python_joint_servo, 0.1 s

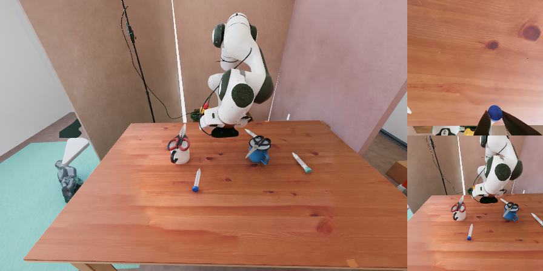R joints 8 19 -16 -101 -9 84 32, 457 -113 70, -63 -16 -76, 16 -98 7, 21. Camera 1112 -184 490, -83 1 -55, 3 100 -4
arm.servo_j([0.143, 0.332, -0.285, -1.758, -0.165, 1.459, 0.564])
arm.gripper.move(0.021)

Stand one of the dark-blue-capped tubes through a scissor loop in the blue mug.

arm.servo_j([0.174, 0.216, -0.283, -1.833, -0.143, 1.548, 0.678])
arm.gripper.move(0.000)
